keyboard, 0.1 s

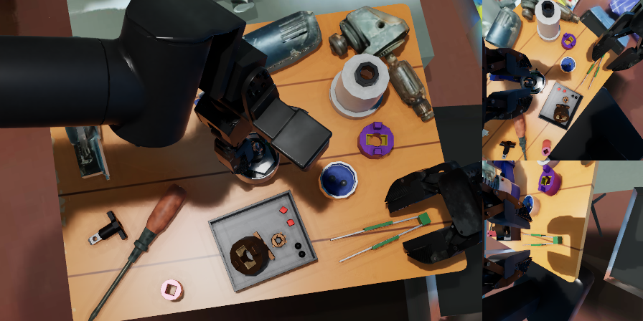R 223 961 97, -47 87 -17, 34 0 -94, 43. L 19 887 195, 18 97 -14, -65 0 -76, 23. Camera 1016, 0 98 19, 100 0 0

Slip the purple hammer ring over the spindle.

R> a6 f6 s3
